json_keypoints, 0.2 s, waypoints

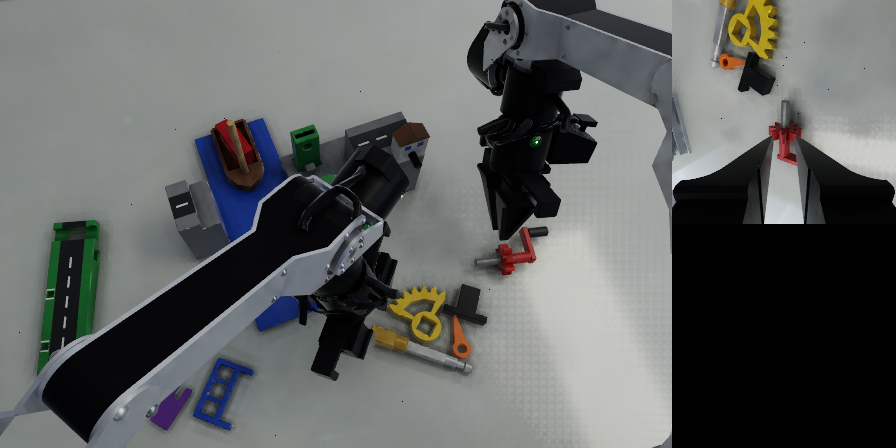R 320 -250 66, -48 11 -87, 87 -7 -49, 19. L 243 -72 59, -17 -29 -94, -83 55 -2, 38. Camera 109 2 636, 41 -9 -91, -22 -98 0
{"right": {"points": [377.1, -262.9, 171.0, 302.7, -248.6, 75.9, 336.7, -251.1, 56.9]}, "left": {"points": [262.6, -37.8, 172.4, 218.5, -56.4, 58.6, 266.7, -88.2, 59.8]}}

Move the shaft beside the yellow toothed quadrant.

{"right": {"points": [378.4, -263.2, 170.8, 303.1, -249.0, 76.3, 337.9, -252.0, 56.7]}, "left": {"points": [261.3, -44.1, 160.3, 214.7, -61.8, 47.3, 263.9, -93.5, 47.1]}}
